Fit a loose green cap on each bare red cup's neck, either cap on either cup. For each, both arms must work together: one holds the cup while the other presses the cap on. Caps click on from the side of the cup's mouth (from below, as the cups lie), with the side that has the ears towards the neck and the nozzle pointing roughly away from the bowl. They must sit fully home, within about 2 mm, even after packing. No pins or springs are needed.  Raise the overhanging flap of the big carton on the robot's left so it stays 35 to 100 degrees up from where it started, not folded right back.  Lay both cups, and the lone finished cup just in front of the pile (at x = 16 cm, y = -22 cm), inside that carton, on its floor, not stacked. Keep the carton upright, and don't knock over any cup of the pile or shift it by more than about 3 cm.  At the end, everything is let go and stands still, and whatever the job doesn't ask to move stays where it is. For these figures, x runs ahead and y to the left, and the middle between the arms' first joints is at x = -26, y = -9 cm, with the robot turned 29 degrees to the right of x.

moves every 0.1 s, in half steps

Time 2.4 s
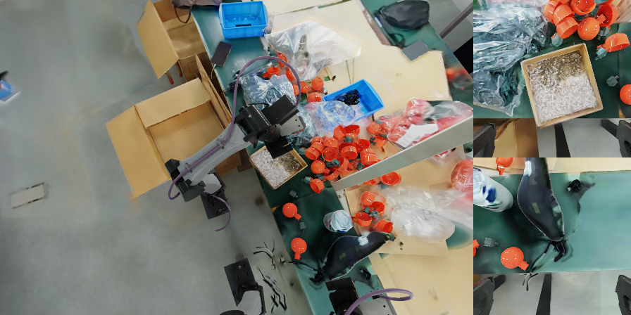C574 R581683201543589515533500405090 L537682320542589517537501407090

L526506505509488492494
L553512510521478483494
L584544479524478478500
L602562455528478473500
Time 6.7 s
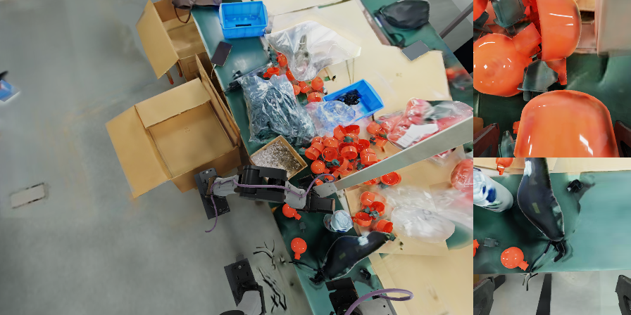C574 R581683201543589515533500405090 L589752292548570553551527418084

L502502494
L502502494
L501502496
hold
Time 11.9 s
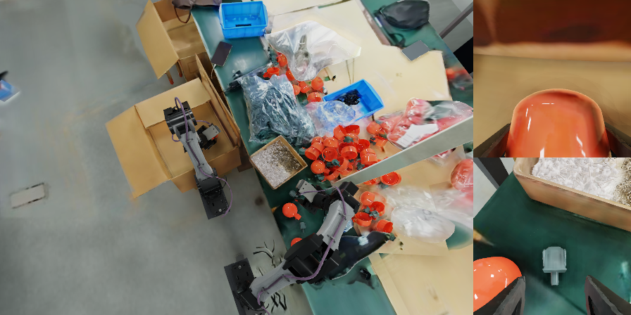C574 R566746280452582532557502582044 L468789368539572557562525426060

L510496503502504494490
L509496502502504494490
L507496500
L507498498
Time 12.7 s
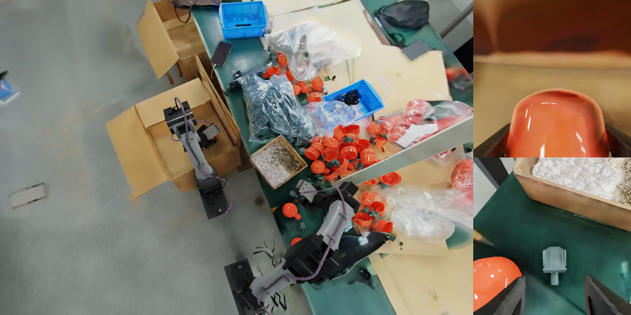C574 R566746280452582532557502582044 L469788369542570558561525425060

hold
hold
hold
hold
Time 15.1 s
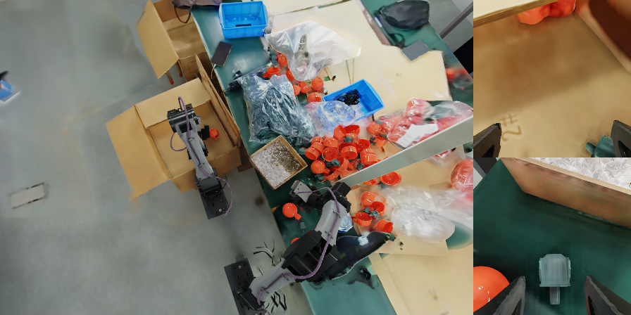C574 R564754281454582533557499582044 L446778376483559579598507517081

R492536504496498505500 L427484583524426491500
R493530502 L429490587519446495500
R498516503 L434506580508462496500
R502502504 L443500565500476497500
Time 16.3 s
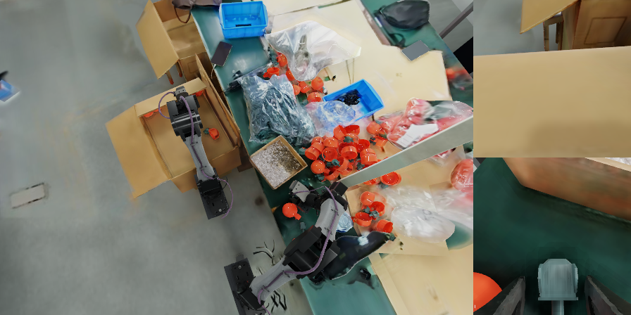C574 R563758281452582531557502582044 L430761405466557575591500541081

L453388575509492504500
L451392581511494506500
L449394584512494507500
L455404576514494508500
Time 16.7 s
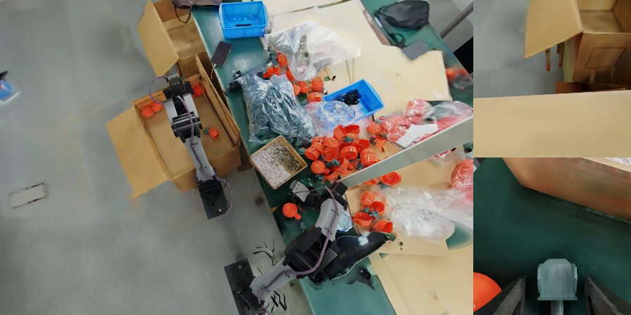C574 R563758281452582531557502582044 L424749417465555576591500542081

L458416568514494508500
L470444545512494507500
L479466524510494507500
L507476488500504503500
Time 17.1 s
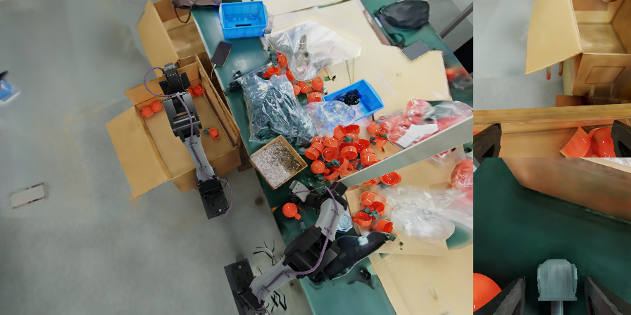C574 R563758281452582531557502582044 L422744423465553577591500542081

L529478462492516501500
L556468410484524498500
L570440375482530497500
L567408375490528500500
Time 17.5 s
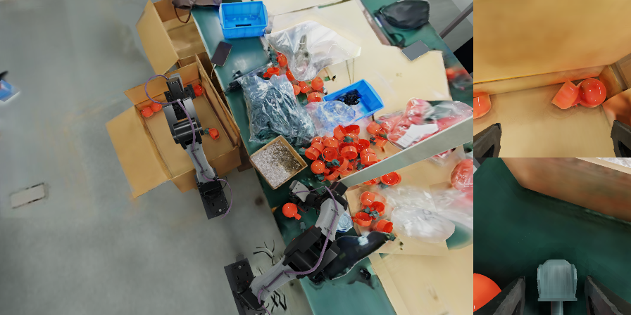C574 R563758281452582531557502582044 L431746406478566572595499530081

L560400392496526502500
L543422424500520503500
L532450441498514503500
L514472468499508504500
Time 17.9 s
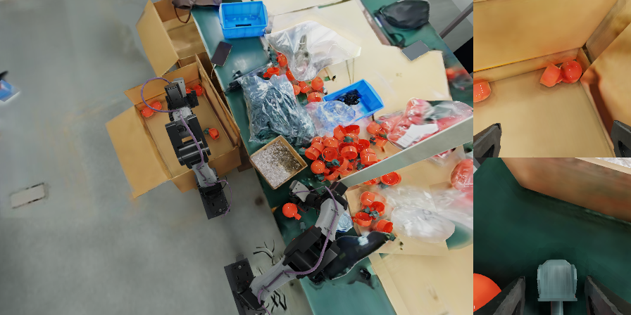C574 R563758281452582531557502582044 L439736393486567573598498520081

L504480485
L497478498504500505500
L493474502506498505500
L492472504508498506500
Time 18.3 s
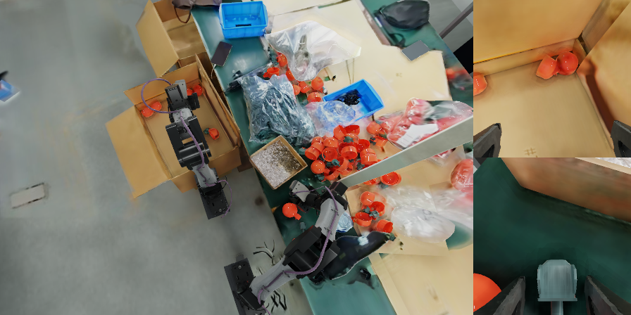C574 R563758281452582531557502582044 L440737391488569571598498518081

L491470506510498507500
L491472506508498506500
L491476506508498506500
L494484505506498505500
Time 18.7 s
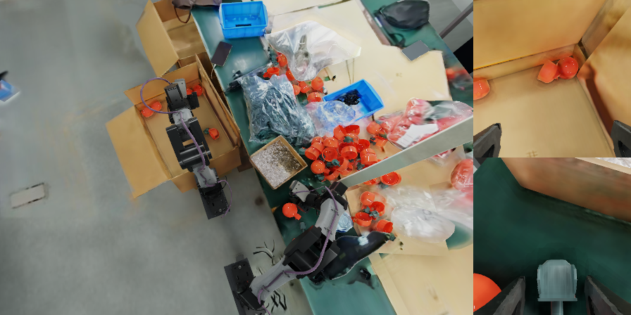C574 R563758281452582531557502582044 L439734392487567573598499518081

L494492505
L496496502
hold
hold
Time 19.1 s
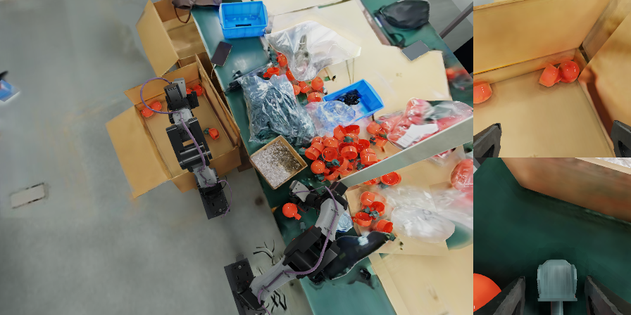C574 R563758281452582531557502582044 L439733392486566574598499518081

hold
hold
R500500500500500500460
R500500500500500500460
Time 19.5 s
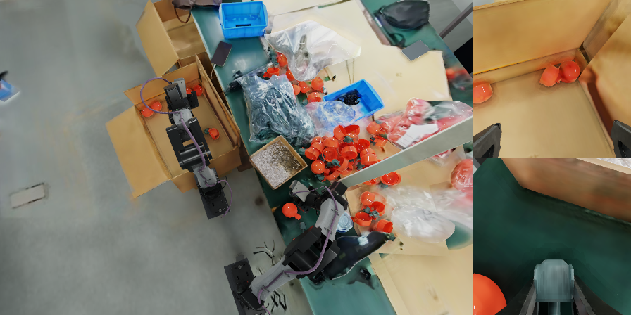C574 R563758281452582531557501582022 L439733392486566574598500519081

R500500500500500500477
R501500498500500500480
R501500498500500500480
R501500498500500500480
R498470493499502504490 L531502479496520499500
R492440487496504509490 L561506456493540500500
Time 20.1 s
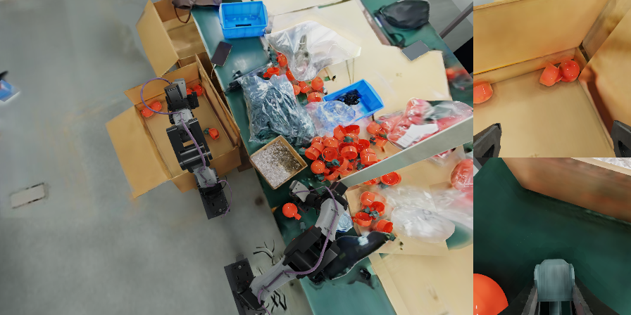C574 R563758281451582531557503582021 L440733391488566574599501516081

R511390473503516512490 L597502413491562498500
R531346463512526511490 L620500382491576496500
R554314443522542511490 L637498360491584496500
R571302431527552511490 L646498355492590494500
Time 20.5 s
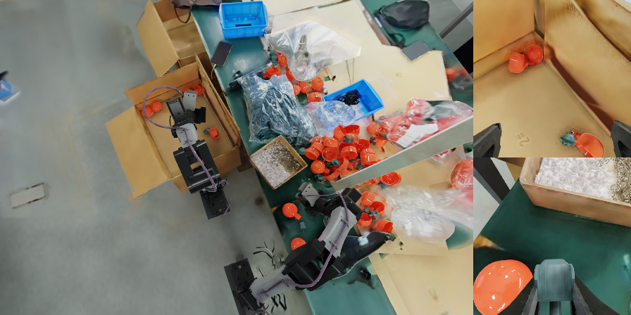C574 R568739276452577541566501575021 L455730374510566574599504484081

R580322415530560513490 L650500353490592493500
R583350405532562514490 L650502350489592492500
R590406385531564519490 L648504349487590490500
R598448371531566519490 L646504347488588489500
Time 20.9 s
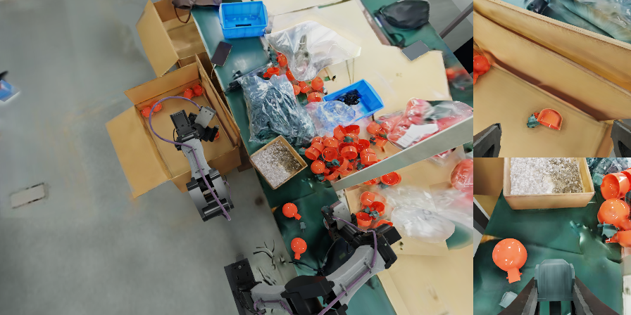C574 R585718259467567567588496547021 L473726354536567565583508445081

R589494374525560519490 L648504352487586488500
R582520386523552515490 L650504353484582488500
R559522422520536507490 L651502361484580488500
R543522450515526504490 L646504367484574491500
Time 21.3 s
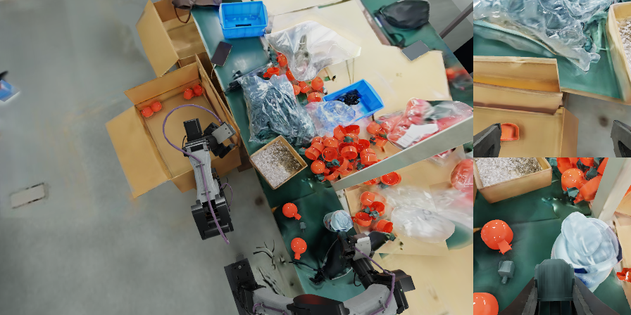C574 R597720240482558580598501521021 L494725336558568545554510416081

R524518478510514503490 L647506373486574492500
R513514492507506500490 L647510376488572493500
R508508499506504499490 L641514374485572496500
R507506498 L636514377487568498500
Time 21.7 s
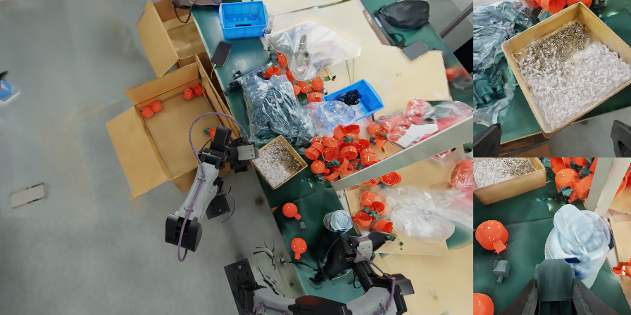C574 R598721239484556581598502518021 L520725315574567512506512401081

R505506496 L626514375487568500500
R505506496 L623514372489566502500
R504504495 L609516367489566504500
R505502496 L603516362491568506500
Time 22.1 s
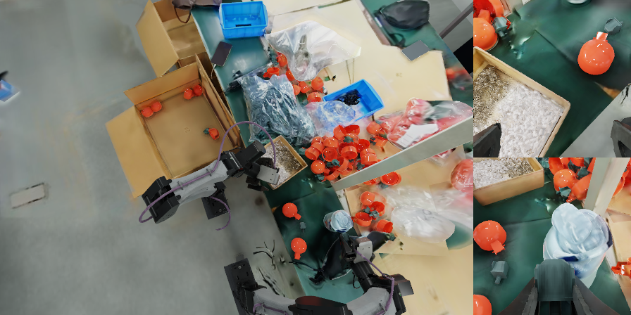C574 R599722239485555582599501517021 L537730290568569475460506408081

R502502497 L595510359495568504500
L593498355496572499500
L586494351497572498500
L578494345496576499500
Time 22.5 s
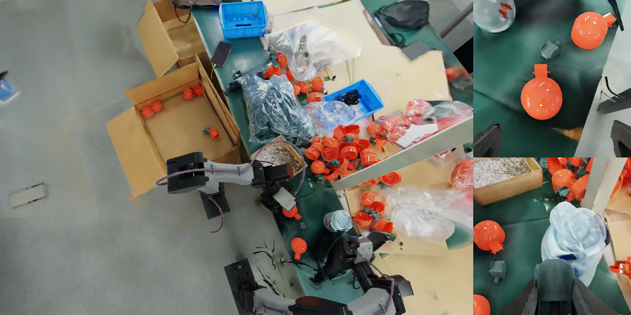C574 R599722238485554583599501517021 L550733266548572450427502432081

L580500339494574498500
L582504336492574497500
L566528354492560497500
L550548372493546500500
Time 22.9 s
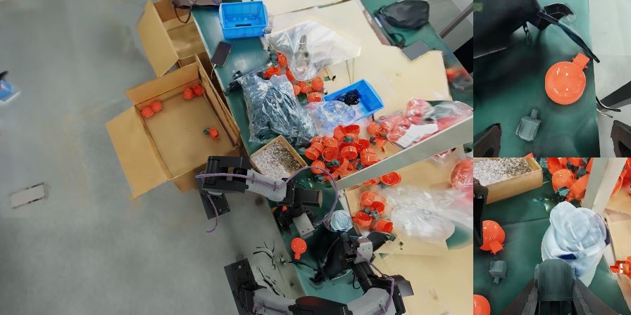C574 R599722238485554583599501517021 L564736242529571436408504462081

L517560412495530506500
L501560443494518511500
L496534469494510508500
L497516478494508505500
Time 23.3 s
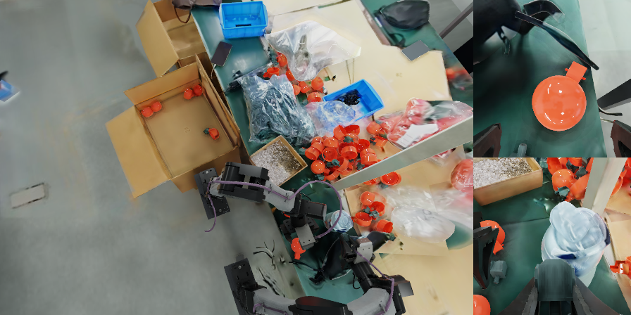C574 R599722238485554583599501517021 L566744235523572434405502469081

L496506482494506505500
L494508485494506508500
L492508484494506508500
L491508486494506508500
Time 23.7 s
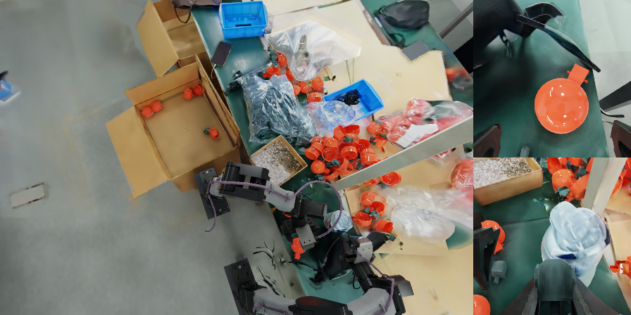C574 R599722238485554583599501517021 L566744234523571433405502470081

L492508487494506508500
L493506490497504508500
L493502492
L492500497
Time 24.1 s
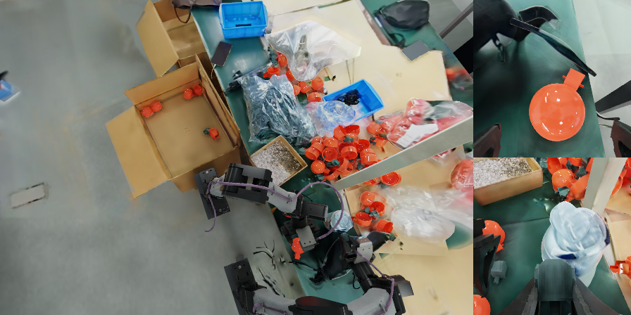C574 R599722238485554583599501517021 L566744232520570431404499472081

L494502501
L498502503
hold
hold
